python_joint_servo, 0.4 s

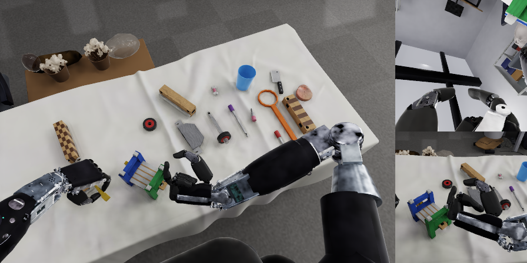R joints -73 -48 83 -121 135 -10 36, 340 -36 200, 90 37 23, -25 87 -42, 18, tips 27 22 142, 16 62 140, 2 26 75, -14 30 76, -32 34 79. L joints -91 60 -107 -83 0 -23 -10, 375 167 64, -17 -17 -97, 43 -90 9, 9, tips -15 31 138, -5 65 134, 6 33 70, 22 35 69, 39 39 69. Camera 125 -7 764, 41 -18 -89, -39 -92 1
right.servo_j([-1.275, -0.845, 1.447, -2.120, 2.352, -0.168, 0.624])
right.gripper.move(0.018)
right.move_thumb(0.027, 0.022, 0.142)
right.move_index(0.016, 0.062, 0.140)
right.move_middle(0.002, 0.026, 0.075)
right.move_ring(-0.014, 0.030, 0.076)
right.move_little(-0.032, 0.034, 0.079)
left.servo_j([-1.590, 1.041, -1.859, -1.446, 0.002, -0.393, -0.174])
left.gripper.move(0.009)
left.move_thumb(-0.015, 0.031, 0.138)
left.move_index(-0.005, 0.065, 0.134)
left.move_middle(0.006, 0.033, 0.070)
left.move_ring(0.022, 0.035, 0.069)
left.move_little(0.039, 0.039, 0.069)

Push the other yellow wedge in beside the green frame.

right.servo_j([-1.115, -0.814, 1.404, -1.985, 2.436, 0.393, 0.512])
right.gripper.move(0.023)
right.move_thumb(0.027, 0.023, 0.142)
left.servo_j([-1.566, 1.236, -1.730, -1.636, 0.221, -0.183, 0.009])
left.gripper.move(0.000)
